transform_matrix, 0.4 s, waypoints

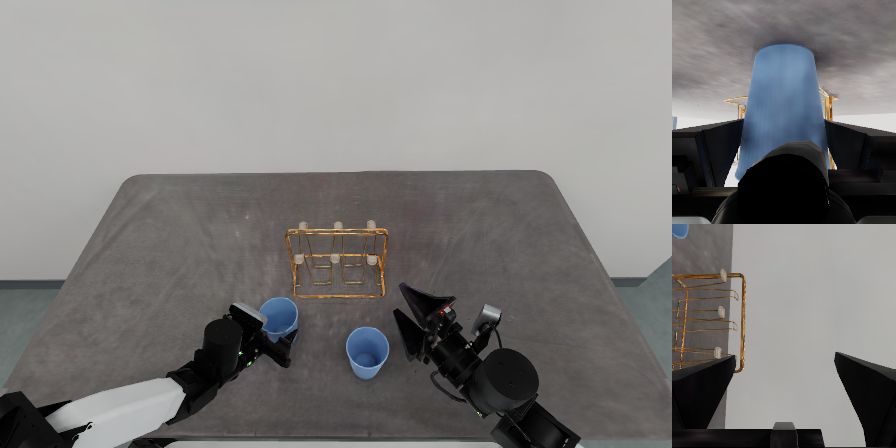R 231 -117 264, 81 59 0, 1 -3 100, 87. L 286 116 70, 72 -48 -49, 55 84 -1, 74. Camera -49 -24 788, 65 2 -76, 1 -100 -2
right matrix: -0.586 0.014 0.810 0.231 0.810 -0.027 0.586 -0.117 0.030 1.000 0.005 0.264; gripper: 0.087
left matrix: -0.420 0.547 0.724 0.286 0.262 0.837 -0.480 0.116 -0.869 -0.012 -0.495 0.070; gripper: 0.074

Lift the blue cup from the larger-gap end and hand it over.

right matrix: -0.588 0.017 0.809 0.230 0.808 -0.024 0.588 -0.113 0.029 1.000 0.000 0.258; gripper: 0.089
left matrix: -0.440 0.539 0.718 0.286 0.227 0.840 -0.493 0.116 -0.869 -0.054 -0.492 0.096; gripper: 0.032
